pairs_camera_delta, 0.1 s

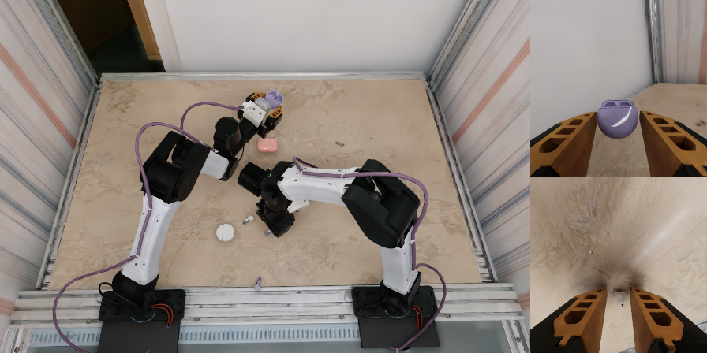R 22 134 1003, -4 52 85, 61 69 -39, 27. L 15 -210 1051, 62 -73 28, 78 62 -11, 49. Camera 950, 1 -50 -87

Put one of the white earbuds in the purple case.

R: position x=+0 y=+1 z=+2 rotation rx=+0.0 ry=+0.0 rz=+0.0 grip=-15 | L: rotation rx=-0.1 ry=-0.1 rz=+0.0 grip=-43
